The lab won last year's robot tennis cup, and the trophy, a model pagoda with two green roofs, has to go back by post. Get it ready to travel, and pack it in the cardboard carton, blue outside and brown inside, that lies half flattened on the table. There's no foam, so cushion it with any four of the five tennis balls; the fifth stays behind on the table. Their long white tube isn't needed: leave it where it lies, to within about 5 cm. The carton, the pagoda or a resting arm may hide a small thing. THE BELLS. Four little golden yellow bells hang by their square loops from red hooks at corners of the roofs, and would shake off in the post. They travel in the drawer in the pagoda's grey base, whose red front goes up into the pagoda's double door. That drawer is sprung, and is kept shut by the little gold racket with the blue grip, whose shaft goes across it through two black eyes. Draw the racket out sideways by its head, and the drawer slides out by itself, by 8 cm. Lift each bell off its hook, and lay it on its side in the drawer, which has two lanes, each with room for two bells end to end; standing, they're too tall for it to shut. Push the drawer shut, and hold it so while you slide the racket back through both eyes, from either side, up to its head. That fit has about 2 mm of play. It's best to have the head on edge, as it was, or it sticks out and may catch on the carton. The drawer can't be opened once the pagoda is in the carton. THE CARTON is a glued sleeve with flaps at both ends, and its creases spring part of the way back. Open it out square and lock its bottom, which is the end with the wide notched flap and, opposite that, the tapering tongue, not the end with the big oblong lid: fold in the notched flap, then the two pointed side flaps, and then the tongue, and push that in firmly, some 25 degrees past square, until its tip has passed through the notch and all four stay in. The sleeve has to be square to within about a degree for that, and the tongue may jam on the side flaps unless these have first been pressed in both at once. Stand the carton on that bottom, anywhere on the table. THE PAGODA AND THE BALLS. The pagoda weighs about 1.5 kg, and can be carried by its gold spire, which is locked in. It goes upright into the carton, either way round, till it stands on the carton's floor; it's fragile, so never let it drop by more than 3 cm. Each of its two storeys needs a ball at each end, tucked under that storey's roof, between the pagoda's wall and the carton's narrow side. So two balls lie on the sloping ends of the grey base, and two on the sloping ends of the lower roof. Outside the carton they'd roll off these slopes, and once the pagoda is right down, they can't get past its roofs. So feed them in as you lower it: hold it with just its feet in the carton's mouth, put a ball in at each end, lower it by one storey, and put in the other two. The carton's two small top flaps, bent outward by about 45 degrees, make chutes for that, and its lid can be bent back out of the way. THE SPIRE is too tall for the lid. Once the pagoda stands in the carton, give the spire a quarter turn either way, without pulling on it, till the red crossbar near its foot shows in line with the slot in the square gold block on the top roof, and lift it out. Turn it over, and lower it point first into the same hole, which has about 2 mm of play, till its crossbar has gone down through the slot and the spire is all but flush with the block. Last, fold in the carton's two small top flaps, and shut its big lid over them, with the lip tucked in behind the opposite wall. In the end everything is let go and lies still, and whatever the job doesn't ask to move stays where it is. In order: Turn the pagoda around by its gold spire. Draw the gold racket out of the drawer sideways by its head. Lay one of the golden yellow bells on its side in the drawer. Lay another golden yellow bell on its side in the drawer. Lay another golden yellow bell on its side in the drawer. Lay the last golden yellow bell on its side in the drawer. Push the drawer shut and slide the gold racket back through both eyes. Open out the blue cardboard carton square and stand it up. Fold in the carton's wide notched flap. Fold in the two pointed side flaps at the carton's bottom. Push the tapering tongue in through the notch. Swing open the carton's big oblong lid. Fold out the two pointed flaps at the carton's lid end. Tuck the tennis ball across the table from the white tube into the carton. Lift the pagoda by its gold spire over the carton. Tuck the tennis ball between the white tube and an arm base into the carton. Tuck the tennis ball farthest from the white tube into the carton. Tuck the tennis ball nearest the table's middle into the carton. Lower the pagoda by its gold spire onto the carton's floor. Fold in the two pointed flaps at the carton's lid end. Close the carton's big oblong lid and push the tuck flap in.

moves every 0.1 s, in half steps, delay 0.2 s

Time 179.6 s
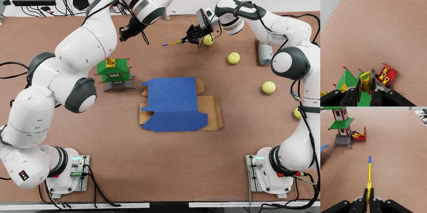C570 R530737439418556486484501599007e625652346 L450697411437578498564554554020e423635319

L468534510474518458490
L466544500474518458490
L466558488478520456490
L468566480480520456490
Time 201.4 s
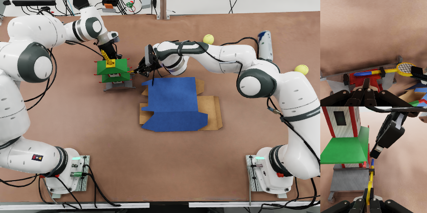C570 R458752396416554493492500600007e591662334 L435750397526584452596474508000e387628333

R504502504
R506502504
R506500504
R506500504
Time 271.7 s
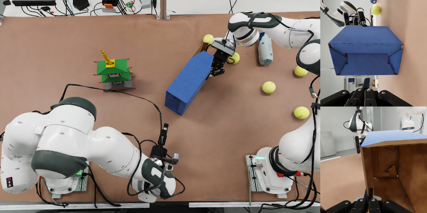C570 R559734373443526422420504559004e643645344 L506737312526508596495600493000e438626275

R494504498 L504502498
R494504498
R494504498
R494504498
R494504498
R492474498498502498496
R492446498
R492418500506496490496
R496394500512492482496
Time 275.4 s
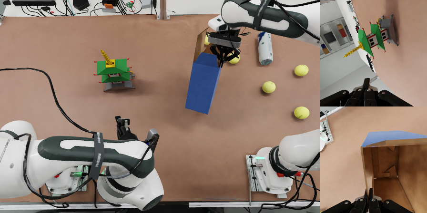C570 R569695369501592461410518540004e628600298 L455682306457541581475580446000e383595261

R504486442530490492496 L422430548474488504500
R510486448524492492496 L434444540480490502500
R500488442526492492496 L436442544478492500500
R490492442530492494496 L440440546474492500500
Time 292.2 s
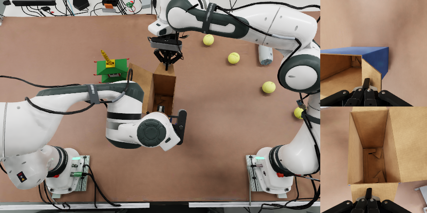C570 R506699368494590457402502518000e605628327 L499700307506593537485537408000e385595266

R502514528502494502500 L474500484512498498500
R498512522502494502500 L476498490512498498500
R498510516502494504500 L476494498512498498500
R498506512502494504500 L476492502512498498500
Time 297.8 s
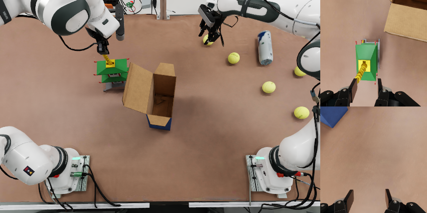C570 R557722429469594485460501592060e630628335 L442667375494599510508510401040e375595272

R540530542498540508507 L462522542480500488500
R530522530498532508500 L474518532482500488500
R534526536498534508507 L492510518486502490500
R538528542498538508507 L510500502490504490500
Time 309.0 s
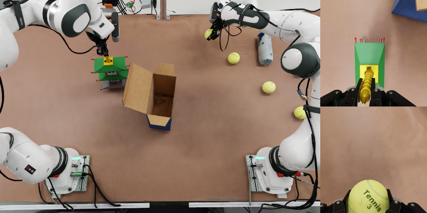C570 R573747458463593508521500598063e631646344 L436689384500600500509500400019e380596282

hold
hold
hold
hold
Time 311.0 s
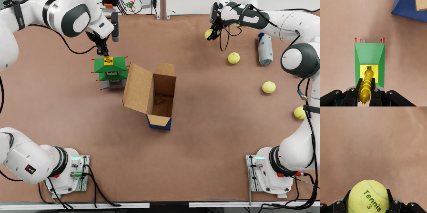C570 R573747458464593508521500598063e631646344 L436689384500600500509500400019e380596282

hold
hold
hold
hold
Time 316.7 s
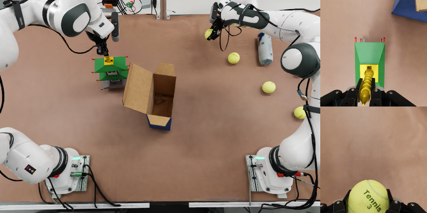C570 R573747458464593508521500598063e631645344 L436688385500600500509500400019e380596282

L498396496
L496392494
L494412490
L494410490
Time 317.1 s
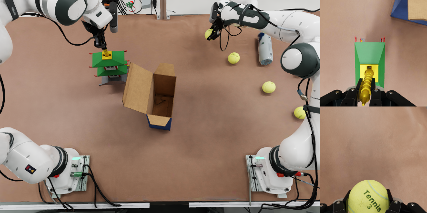C570 R573747458464593508521500598063e631645344 L437677386500600499509499400019e380596282

L494410488
L494422490
L494414492
L494408494
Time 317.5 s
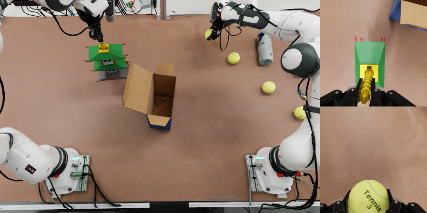C570 R573747458464593508521500598063e631645344 L437664386500600499509499400019e379596281

L496418494
L498414496
L500410498
L500424500
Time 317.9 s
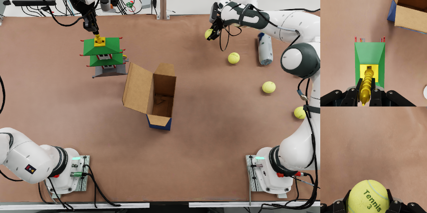C570 R573747458464593508521500598063e631645344 L436652385500600499509499400019e379596281

L504420496502506500490
L506418494502512500490
L508434498500512500490
L510430490500520500490
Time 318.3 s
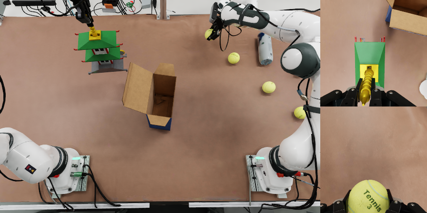C570 R573747458464593508521500598063e631645344 L435639382500600500508500400019e380596281

L512430486500528500490
L514442488502526500490
L516438480502530498490
L518434474502534498490
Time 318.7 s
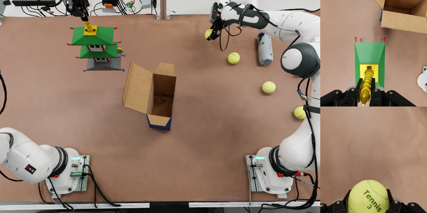C570 R573747458464593508521500598063e631645344 L435628378499600499499499400019e380596281

L516444476502532498490
L522440466502534498490
L528440460502538498490
L526450466502532498490
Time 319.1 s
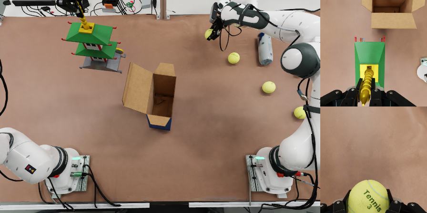C570 R573747458464593508521500598063e631645344 L436619372499600499484499401019e381596281

L532452458502534498490
L536452454502536498490
L534460460502532498490
R484484480492510502490 L538462456502532496490
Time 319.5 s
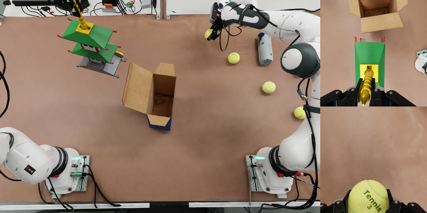C570 R573747458464593508521500598063e631645344 L439611364499600499468499405019e381596281

R468468462484518502490 L540464452502534496490
R462460454482522502490 L540470458502532496490
R454448444480526502490 L544472452502534496490
R452446438480528502490 L546474448502534496490
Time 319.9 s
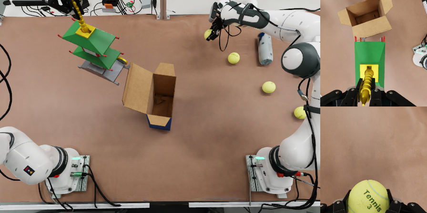C570 R571745455463593506526504597063e630644343 L443605355499600499454498411019e382596280

R460452442480526500490 L544478452502532496490
R460452440480526500490 L548482448502532496490
R460452438478528500490 L552486446502532496490
R462458446480528500490 L550488450502530496490
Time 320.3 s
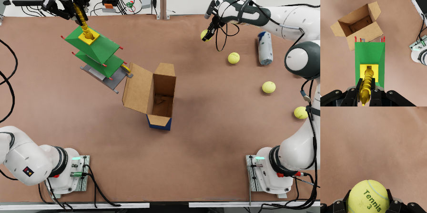C570 R563737447462593501538515591063e628636340 L448602346498600499440498420019e384596279

R460456444480528498490 L554492448502532496490
R458454442478528498490 L556494446502532496490
R460456446480526498490 L552498452502530496490
R458452444480528498490 L556502452502530496490
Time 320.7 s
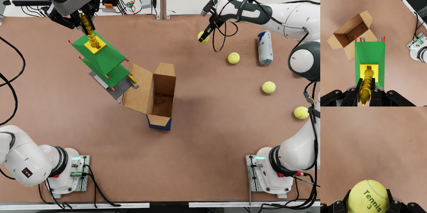C570 R557730438462592496550525583063e626630336 L455600336498600499429498430019e385596277

R456450444480528498490 L560506452502532496490
R460456448480526498490 L558506456502530496490
R458454446480526496490 L564512458502532496490
R456452444478528496490 L570518458500532496490
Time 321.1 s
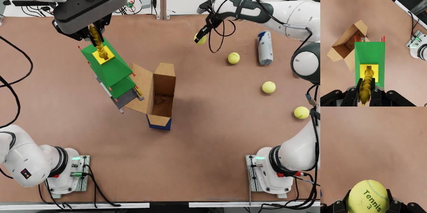C570 R550723429461592491561533572063e624625331 L462600327498600499419498441019e386596276

R458456450480526496490 L570520466500530496490
R454452448480528494490 L580530470500532496490
R454450446480528494490 L588536476500534494490
R456454450482526494490 L588536482502532494490
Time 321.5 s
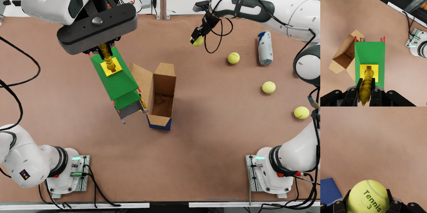C570 R544716421462591485570539559063e622621327 L468600318497600499411497454019e387596275

R454452448480526494490 L592542490502534494490
R454452446480528492490 L592548494502534494490
R456454450480526494490 L584548500502532494490
R454452450480526492490 L582554516502532494490
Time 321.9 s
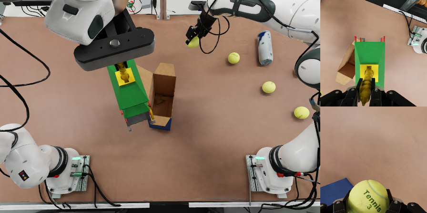C570 R537708412462590480579543545063e620618323 L477604313498600499405497469019e390596276

R452450448480526492490 L580558528504534494490
R454454454482526492490 L574556534504532496490
R452450454480526492490 L566556548504530496490
R450448452480526490490 L560556558506528496490
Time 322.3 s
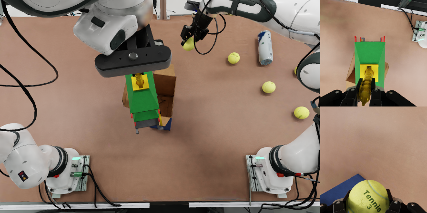C570 R530701403463590475585543529063e618615320 L486611312498600498401498485019e394597277

R452450458480524490490 L552550564506526496490
R446446458480524490490 L544548578508522496490
R444446460482524490490 L534544588508520496490
R446448464482524490490 L526540590510516496490
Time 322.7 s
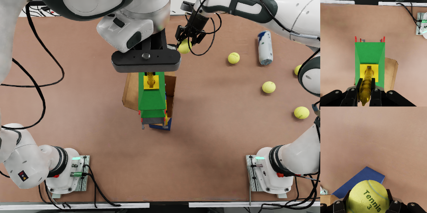C570 R524694393465589470591540513063e616613317 L493618317499600496400499499019e397599280

R458462480488518494490 L520528576510512498490
R464466486490516496490 L518524568510510498490
R468472492490514496490 L518520558510510498490
R470474492490512496490 L522518554510510496490
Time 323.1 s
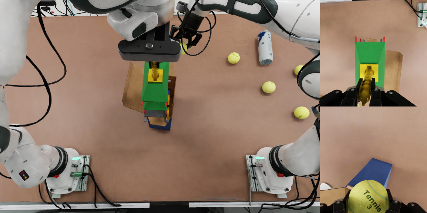C570 R518688386466588466593536500063e614612315 L495623326499600495400499506019e399600284

R470474494492510496490 L522516552510510496490
R472476496494510496490 L522514548510508496490
R472480500494508498490 L520512546510506498490
R474482502494508498490 L520512546510506498490
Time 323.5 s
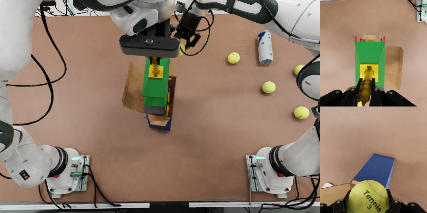C570 R516685382467587463594533494063e614612314 L496625330499600495400499510019e400601285

R476482502496506498490 L520510546510506496490
R476484504496506498490 L520510546510506496490
R476486506496506500490 L520508542510506496490
R480490510 L518506536510504496490
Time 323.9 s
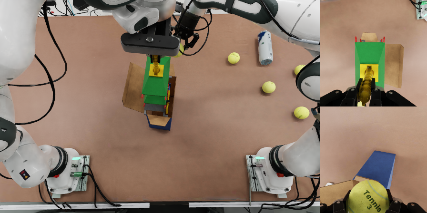C570 R514683380468587462595531490063e613612314 L496626332498600495401499512019e401601286

R482492514 L518504532510504498490
R484494514 L518502530510502496490
R486494516 L518502530510502498490
R486494516 L518502528510502498490
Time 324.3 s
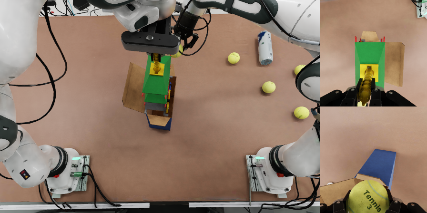C570 R513682379468587462595530488063e613612313 L497627334499600495401499513019e401601287

R486496514 L516502524508502498490
R486500512 L514502516506502498490
R490502508 L508500508
R494504506 L504498502
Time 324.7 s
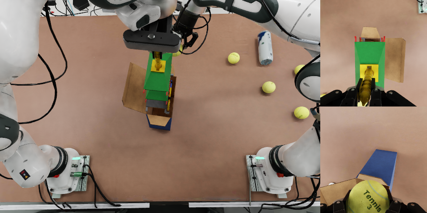C570 R512681380467586462594530487063e612613314 L498627337499600499401500513019e402602287

L498498496
L496498494
R502498498 L494498496
R502496498 L494500498
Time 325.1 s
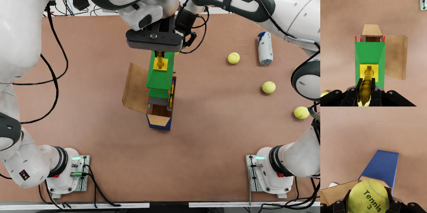C570 R511681381466586461594531487063e611614316 L499627338500600500401500514019e403602287

R504498498 L494500498
R504498498 L494500498
R504500498 L494500498
R504500498 L494500498
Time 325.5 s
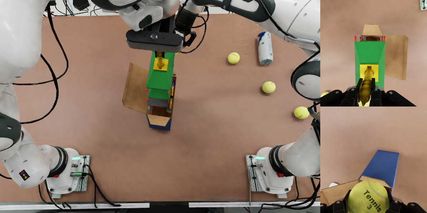C570 R511681381466586461594531487062e611614316 L500627338500600500401500514019e403602287

R504500498 L494500498
R504500498 L494500496
R504500498 L494498496
R504500498 L496498496
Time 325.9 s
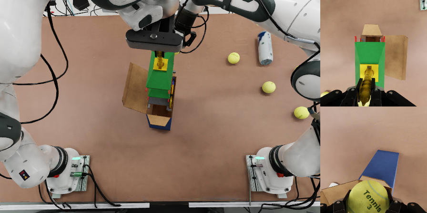C570 R511681381466586461594531487062e611614316 L499627338500600500401500514019e403602287

R504500498 L498498498
R504500498
R504502498
R504502498
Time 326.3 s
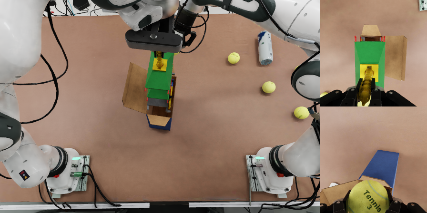C570 R511681381466586461594531487062e611614316 L499627338500600500401500514019e403602287

R504504498
R504504498
R504504498
hold
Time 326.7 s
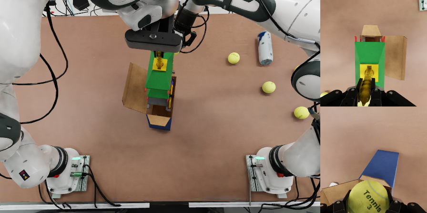C570 R511681381466586461594531487062e611614315 L499627338500600500401500514019e402602287

hold
hold
hold
R498500504
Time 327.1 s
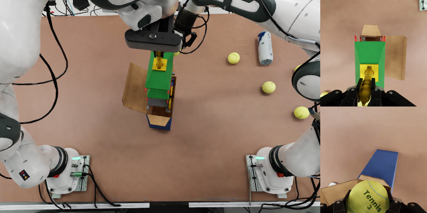C570 R511681380467586461594530487062e612614315 L499627338500600500401500514019e402602287

R498500504
R498500504
R498500504
hold
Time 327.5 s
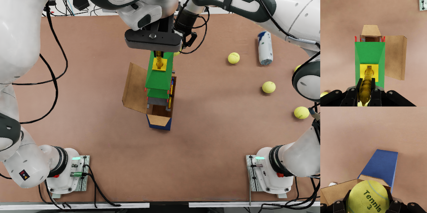C570 R511681380467586461594530487062e612614315 L499627338500600500401500514019e402602287

hold
hold
hold
hold
hold
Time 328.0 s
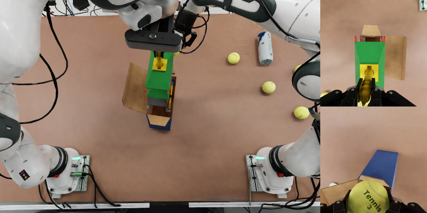C570 R511681380467586462594531487062e612614315 L499627337500600500401500514019e402602287

hold
hold
hold
hold
hold
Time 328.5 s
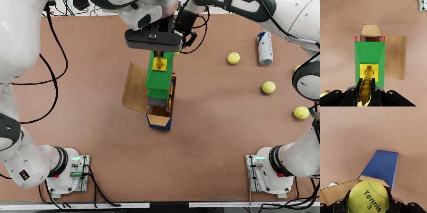C570 R511681381467586462594531487062e612614315 L499627338500600500401500514019e402602287

hold
hold
hold
hold
